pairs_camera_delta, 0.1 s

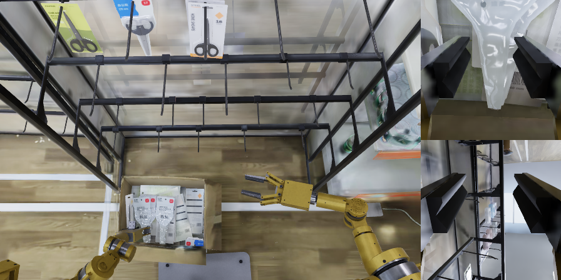R 128 160 1314, -94 -16 29, -26 90 -36, 44. L -314 414 1716, 15 8 99, 99 -8 -14, 41. Camera 1909, -1 -35 -94

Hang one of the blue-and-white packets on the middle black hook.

R: position x=+0 y=+0 z=+0 rotation rx=+0.0 ry=+0.0 rz=-0.1 grip=+1 | L: position x=+0 y=+0 z=+2 rotation rx=+0.0 ry=+0.1 rz=+0.0 grip=-1
